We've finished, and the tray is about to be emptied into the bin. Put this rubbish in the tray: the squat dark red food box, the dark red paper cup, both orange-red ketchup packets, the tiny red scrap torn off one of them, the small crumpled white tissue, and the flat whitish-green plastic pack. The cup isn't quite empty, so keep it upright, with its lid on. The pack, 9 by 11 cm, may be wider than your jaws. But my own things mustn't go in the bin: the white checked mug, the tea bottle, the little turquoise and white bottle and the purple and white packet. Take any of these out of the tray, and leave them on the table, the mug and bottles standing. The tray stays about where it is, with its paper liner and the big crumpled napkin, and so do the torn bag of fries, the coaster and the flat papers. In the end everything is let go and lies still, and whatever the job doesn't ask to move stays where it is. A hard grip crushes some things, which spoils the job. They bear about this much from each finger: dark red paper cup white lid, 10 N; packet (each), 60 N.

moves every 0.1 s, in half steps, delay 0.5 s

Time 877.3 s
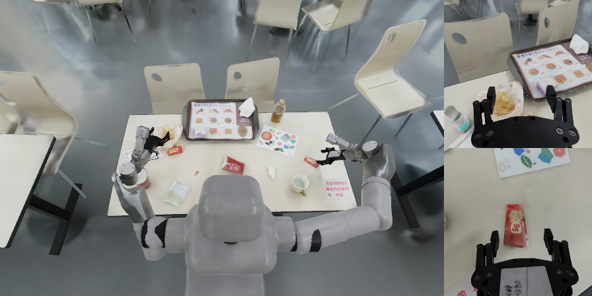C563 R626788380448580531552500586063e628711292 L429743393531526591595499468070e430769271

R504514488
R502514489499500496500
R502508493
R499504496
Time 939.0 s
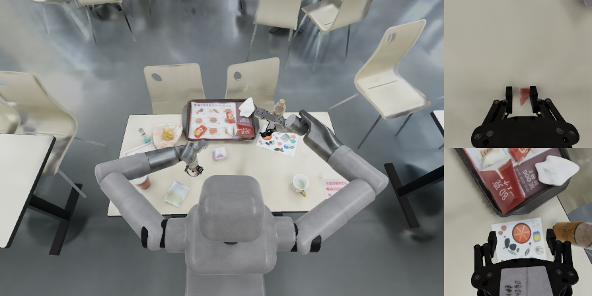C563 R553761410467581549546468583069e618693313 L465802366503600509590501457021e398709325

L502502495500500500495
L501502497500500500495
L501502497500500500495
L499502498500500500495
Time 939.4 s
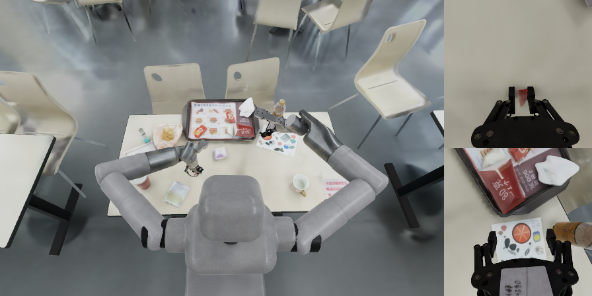C563 R553761410467581549546468583069e618693313 L465802366504600509590500457015e398709325

L499500498500500500495
L499500498500500500508
hold
hold
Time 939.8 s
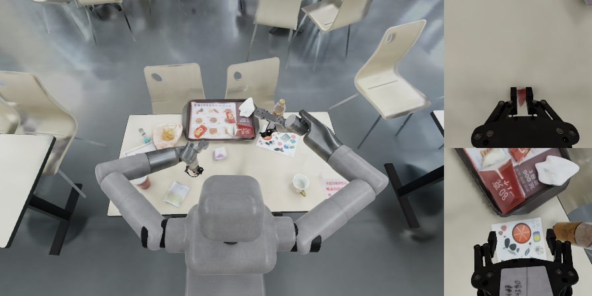C563 R553761410467581549546468583069e618693313 L465802366503600509590501457012e398709326

hold
L500474506
L503446514502498499500
L509442546509498496500
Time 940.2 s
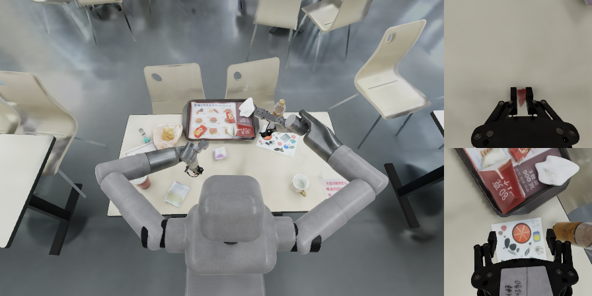C563 R553761410467581549546468583069e618693313 L465802366504600509590501457012e398709326

L514454563511500496500
L515476571511500496500
L519490576513498495500
L519498572513498495500
L521498569513498495500
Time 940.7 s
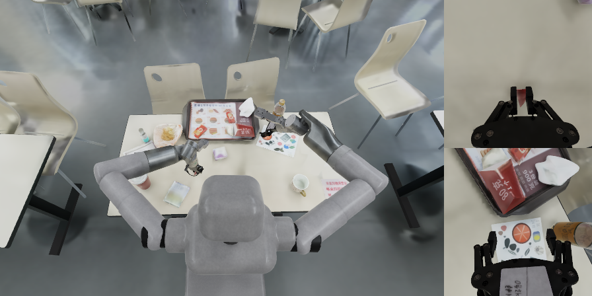C563 R553761410467581549546468583069e618693313 L466796368505599509591500458012e399707326

L519492572513498495500
L520488574515496494500
L519482572517496493500
L519480570517498493500
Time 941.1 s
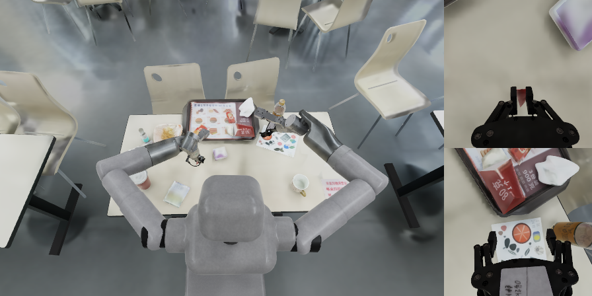C563 R553761410467581549546468583069e618693313 L469794381508598517591500458012e402707329

L519478572517498493500
L521480571516496492500
L521484571518496491500
L519486570520496492500e517522506
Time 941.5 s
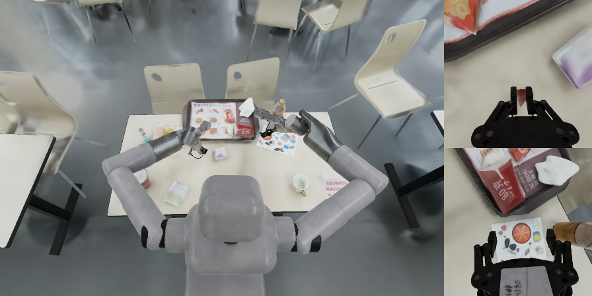C563 R553761410467581549546468583069e618693313 L472793395511596526592501460012e406708332

L512490542511498496500e510520503
L515502533509498494500
L514506542513498495500
L513508540511498496500
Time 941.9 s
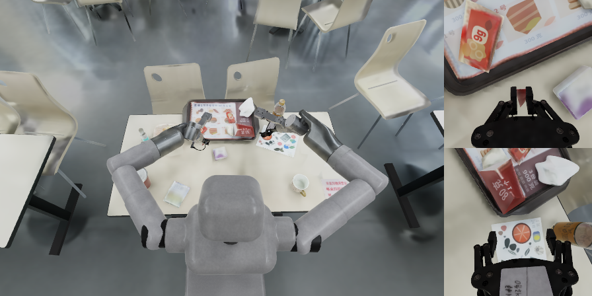C563 R553761410467581549546468583069e618693313 L476791409515591537592500462012e409710334

L507502523506498498500
L505508513
L504514511504500499500
L504516509
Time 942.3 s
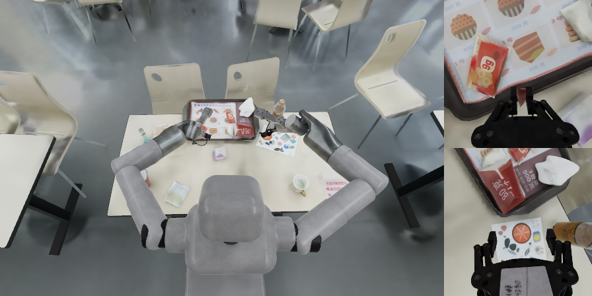C563 R553761410467581549546468583069e618693313 L478791417518587546593501463012e411713335

L500514506
L503508507
L503508507504500499500
L504508509
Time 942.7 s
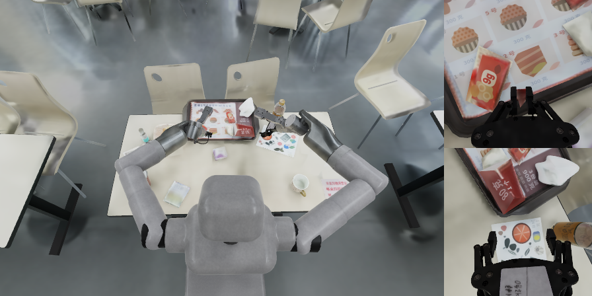C563 R553761410467581549546468583069e618693313 L479794421519586548593500463012e413715335

L503510507
L503502507
L502496506
L502494506
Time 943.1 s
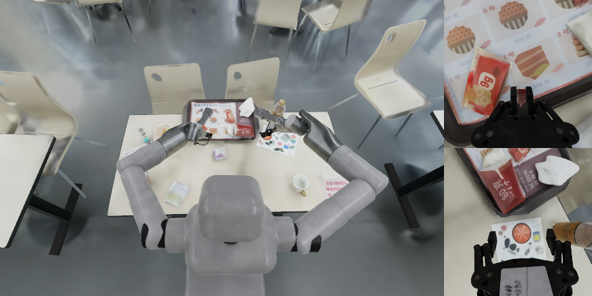C563 R553761410467581549546468583069e618693313 L479797421519585549593500463012e414716335

L502494506
L501494504
L501496504
L501496502
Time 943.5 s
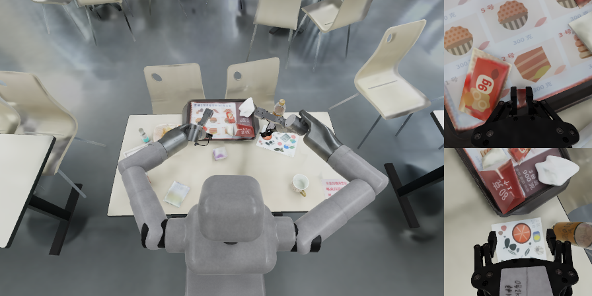C563 R553761410467581549546468583069e618693313 L480799422519585549593500463012e415717336

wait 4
L496482489500498500514
L490464480500498500514
L482458466502504499510
L475464454502508499500
L467480442502510499500
L463492437502512499500
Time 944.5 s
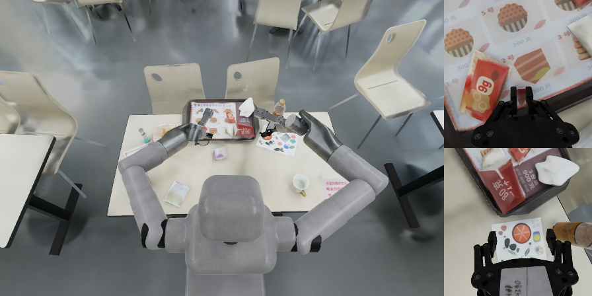C563 R553761410467581549546468583069e618693313 L480797421519585550593500464015e413716335

L461502434501512497500
L461506434501512497500e443504441
L460508432500514500500e447504437
L462508431499512498500
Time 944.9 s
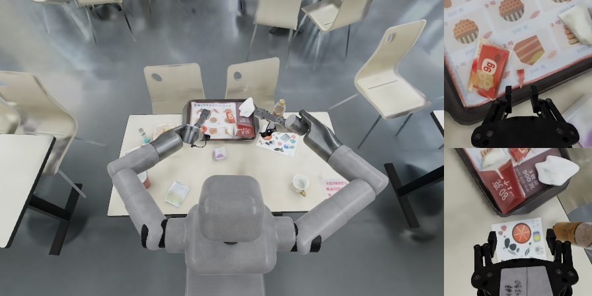C563 R553761410467581549546468583069e618693313 L475789411522583550591500459025e403714328

L463508433501512497500
L462510431501512497500
L463514428499512498500
L464514430502512499500
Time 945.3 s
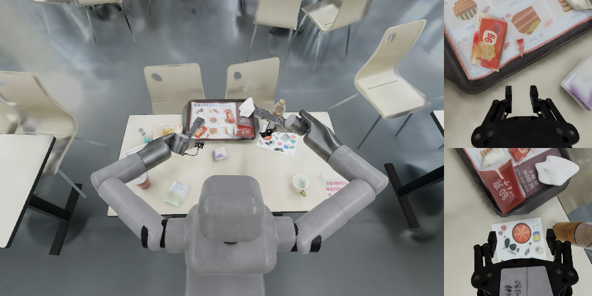C563 R553761410467581549546468583069e618693313 L467789399528582550587500450025e392712317

L462512431502514499500
L462512429499514498500
L460508432499512498500
L460506430499510498500
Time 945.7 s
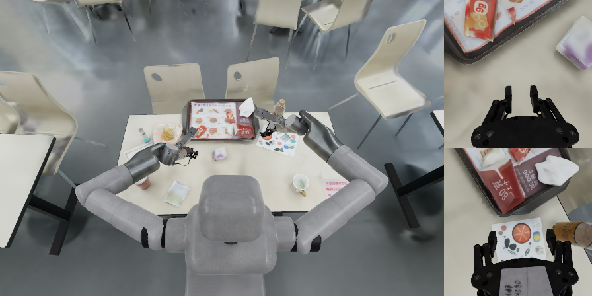C563 R553761410467581549546468583069e618693313 L461790388534581549582500443025e384710305

L460504432501510497500
L461504434501512497500
L474504456497506499500
L477504464498504501500
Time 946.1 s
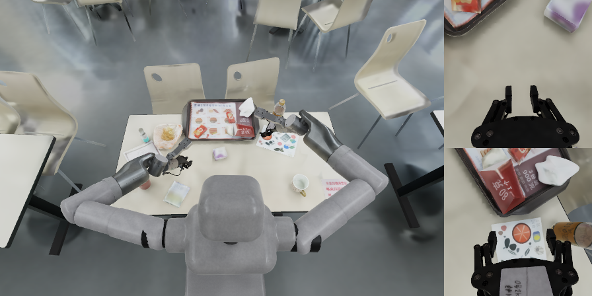C563 R553761410467581549546468583069e618693313 L455791375540579547575500434025e379706292

L480502460500508500500
L478504459499506498500
L484504470
L488510475497504499500
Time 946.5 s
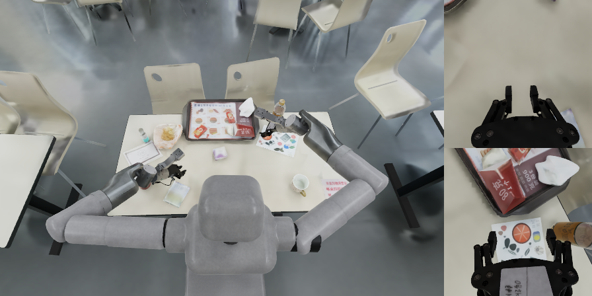C563 R553761410467581549546468583069e618693313 L448790363545577545570501429025e376701278

L494514479500506500500
L493516481
L493514481497502499500
L493512483497504499500
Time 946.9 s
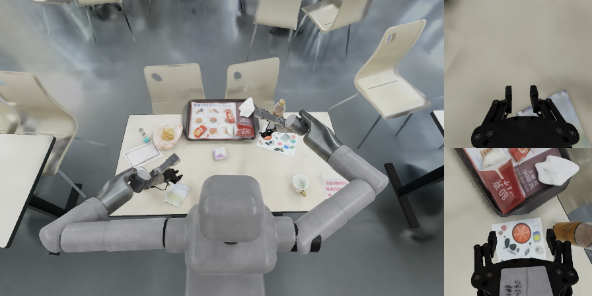C563 R553761410467581549546468583069e618693313 L445790357548577543567501426025e376699272

L492512486
L494512485500502500500
L495510487
L494508491
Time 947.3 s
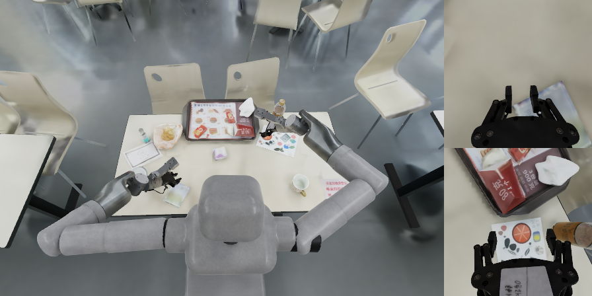C563 R553761410467581549546468583069e618693313 L444792354549576542564501423025e376698270

L496506495
L498506494
L498504494
L498504494
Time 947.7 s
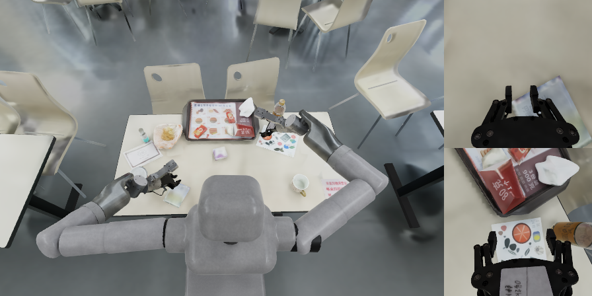C563 R553761410467581549546468583069e618693313 L443793353550576542563501422025e376697270

L499502496
hold
hold
hold
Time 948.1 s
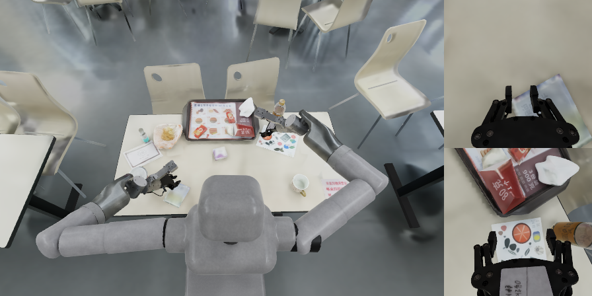C563 R553761410467581549546468583069e618693313 L443793352550576542563501422025e376697270

L504508505498500501475
L508516510498500501475
L513520512500502500486
L513520510
L513518510
L513518512
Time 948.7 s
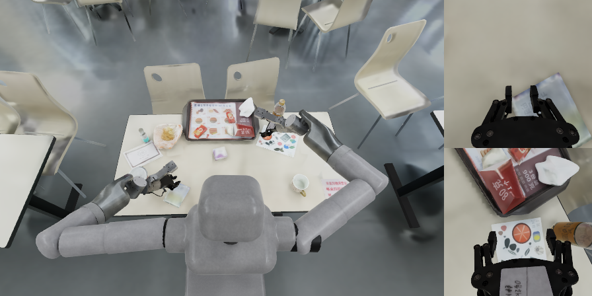C563 R553761410467581549546468583069e618693313 L443795353550576541563500423007e376698271

L513518512
L513518512
L505512485
L498504458
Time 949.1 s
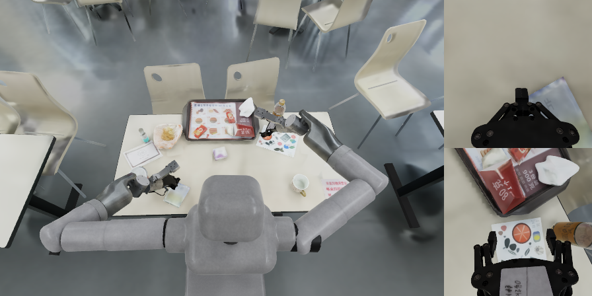C563 R553761410467581549546468583069e618693313 L445799355550577541563501422000e376700276

L493502443
L492500445
L494500468
L495500472
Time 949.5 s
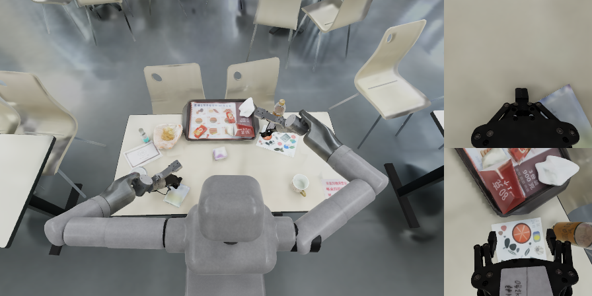C563 R553761410467581549546468583069e618693313 L447801355550576541562501422000e376701277

L497498469
L495500465
L499498481
L499500486
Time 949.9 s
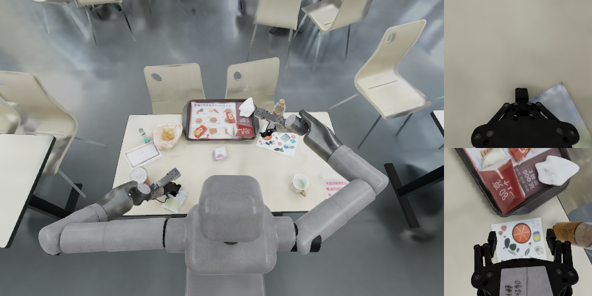C563 R553761410467581549546468583069e618693313 L445802345550576541563500422000e376698271

L499498486
L498500484
L499498486
L499500486
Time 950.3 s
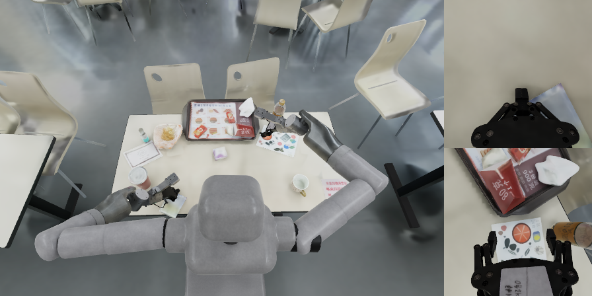C563 R553761410467581549546468583069e618693313 L444802340550577540563500422000e376696267

L499500487
L499498487
L499498492
hold
